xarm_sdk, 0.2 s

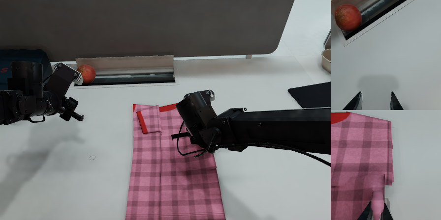R 429 -126 61, 69 -16 -71, -1 -98 21, 12. L 517 253 103, 74 -17 -66, -46 -84 -30, 31. Camera -32 9 606, 71 -4 -71, -6 -100 0
right.set_servo_cartesian([429.1, -125.8, 61.1, 163.3, -42.5, 10.7])
right.set_gripper_position(116)
left.set_servo_cartesian([516.8, 253.5, 102.7, -155.5, -43.8, -46.1])
left.set_gripper_position(299)

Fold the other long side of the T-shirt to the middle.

right.set_servo_cartesian([431.1, -120.7, 72.8, 160.4, -43.1, 12.3])
right.set_gripper_position(0)
left.set_servo_cartesian([516.9, 253.2, 102.6, -155.5, -43.8, -46.2])
left.set_gripper_position(310)
